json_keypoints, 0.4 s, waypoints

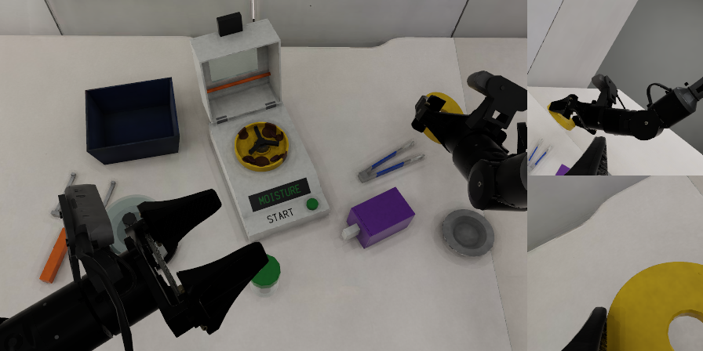R 459 -270 89, 84 2 -54, -22 -90 -38, 85. L 174 43 311, 55 -83 4, -72 -45 53, 99. Camera 3 7 713, 49 1 -87, 1 -100 0
{"right": {"points": [358.2, -272.6, 154.3, 471.0, -223.0, 109.6, 447.3, -317.4, 69.2]}, "left": {"points": [107.0, 142.5, 305.6, 131.0, 16.0, 342.5, 216.1, 69.5, 279.0]}}

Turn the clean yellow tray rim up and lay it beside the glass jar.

{"right": {"points": [271.5, -216.2, 209.8, 390.7, -166.0, 198.7, 365.9, -222.1, 120.8]}, "left": {"points": [111.5, 130.2, 303.6, 132.6, 4.7, 346.0, 219.1, 53.9, 279.3]}}
